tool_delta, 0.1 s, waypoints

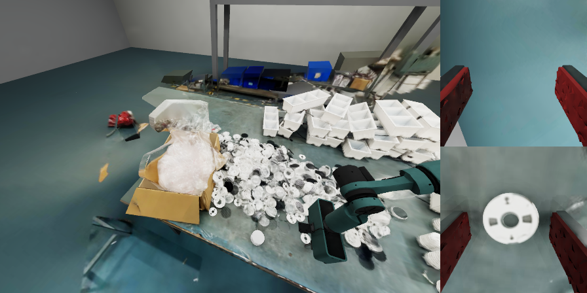R 306 581 118, 0 100 0, 29 0 96, 45. L -725 311 111, -73 68 6, 67 70 25, 46. Base. Camera 600, 0 72 70, 100 0 0

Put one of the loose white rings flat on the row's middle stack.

R502501504 L500500500499500500498 B500500500
